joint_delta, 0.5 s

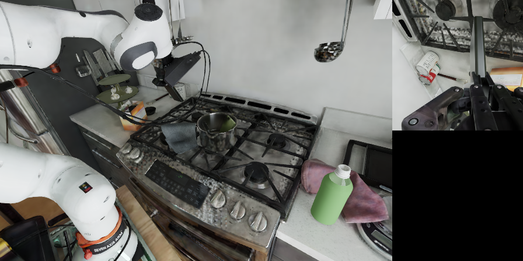R joints 14 -35 2 -142 36 133 -101, 448 203 306, 35 53 -77, -91 1 -41, 8. Camera 53 -485 583, 49 67 -56, 76 -64 -10

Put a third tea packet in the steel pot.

R400675389715419278622501
